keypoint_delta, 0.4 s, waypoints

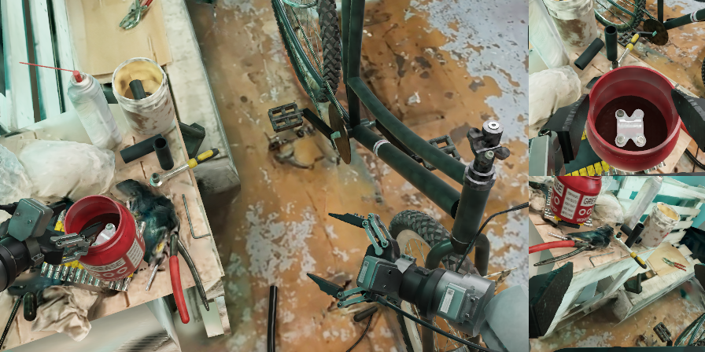R 82 803 299, -77 37 51, 32 -47 82, 95. L -290 831 355, 34 66 66, 89 0 -46, 66. Camera 1063, 0 89 46, 100 0 0

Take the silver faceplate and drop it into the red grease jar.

R499499500499503495501498502 L486443471496499503504497501
